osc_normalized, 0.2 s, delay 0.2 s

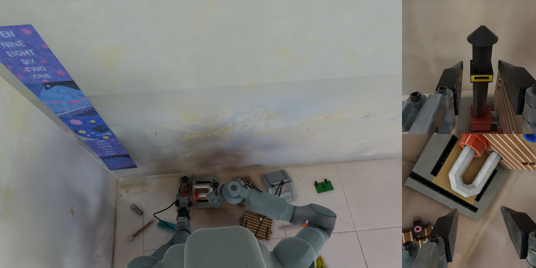R 368 -46 173, 28 24 -93, 77 53 37, 46. L 391 107 202, 96 -6 -29, -6 -100 0, 36. Camera 64 36 1572, 41 -3 -91, -8 -100 -1

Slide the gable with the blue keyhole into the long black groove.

[-0.022, -0.170, -0.090, -0.084, 0.028, -0.020, 0.08, 0.002, 0.002, 0.000, 0.000, 0.000, 0.000, 0.30]
